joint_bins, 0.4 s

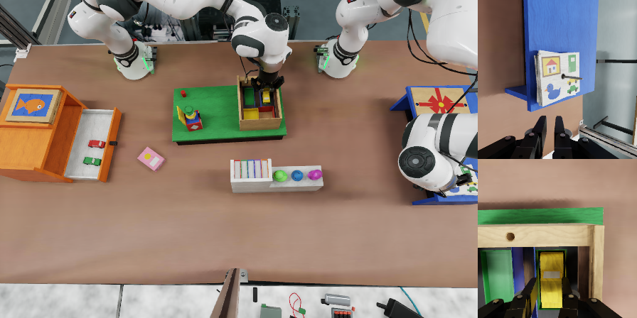R joints 49 36 26 -87 -18 120 -103, 247 134 155, 0 0 -100, -6 100 0, 32. L joints 12 29 -20 -86 58 99 155, 687 681 293, 0 74 -67, -1 67 74, 14. Camera 853 32 1049, -32 -1 -95, 0 100 -1

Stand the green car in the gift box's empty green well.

107 79 132 98 150 113 133 90 128 128 128 128 128 128 128 39
